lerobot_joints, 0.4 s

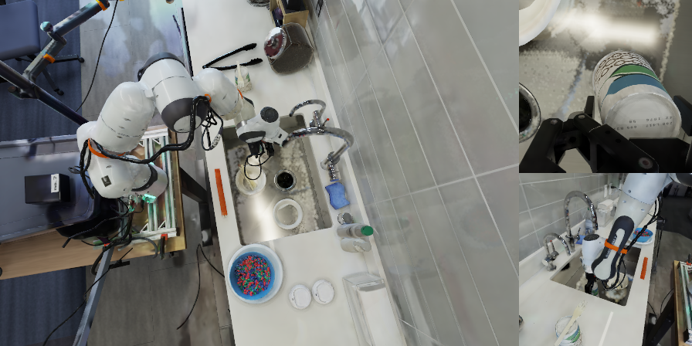R joints 19 46 -5 -118 10 164 -2, 539 129 75, 0 0 -100, -13 99 0, 81. Camera 433 -297 1244, 4 24 -97, 99 -16 0
{"j1.pos": 19.3, "j2.pos": 45.7, "j3.pos": -4.6, "j4.pos": -118.3, "j5.pos": 10.3, "j6.pos": 164.5, "j7.pos": -2.1, "grip.pos": 91}

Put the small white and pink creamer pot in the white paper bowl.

{"j1.pos": 20.4, "j2.pos": 38.8, "j3.pos": -5.7, "j4.pos": -122.0, "j5.pos": 9.5, "j6.pos": 161.3, "j7.pos": -1.3, "grip.pos": 93}
